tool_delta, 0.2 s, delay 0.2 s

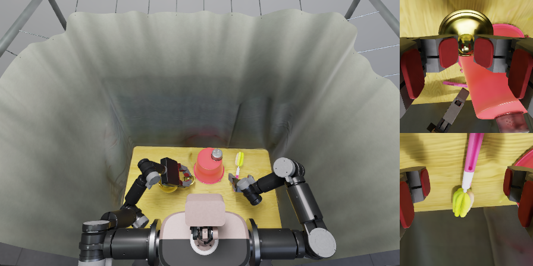R 253 1382 559, -1 80 60, -99 -8 8, 106. L -72 1330 527, 47 87 16, -9 -14 99, 14. Camera 1445, 0 84 55, 100 0 0

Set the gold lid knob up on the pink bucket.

R500500500500500500499 L451545447504501487499
